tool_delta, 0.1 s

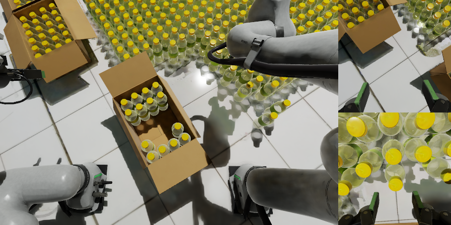R 269 720 444, -1 100 0, 48 0 -88, 60. L -488 527 295, 0 88 48, 100 0 0, 91. Camera 929, -4 96 28, 100 4 0

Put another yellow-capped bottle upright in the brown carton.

R504501501500501499501
